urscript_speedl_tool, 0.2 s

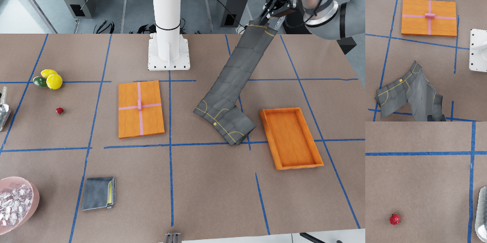R -736 606 371, 12 99 6, -99 12 -3, 88. L 250 315 484, -21 98 5, -16 -9 98, 12. Camera 825, 4 91 42, 100 -4 0

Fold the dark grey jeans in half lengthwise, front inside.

speedl(in_tool([0.000, 0.000, 0.000, 0.00, 0.00, 0.00]), a=5) # right
rq_move(0) # right
speedl(in_tool([-0.067, 0.135, 0.142, -0.15, -0.04, 0.06]), a=5) # left
rq_move(255) # left
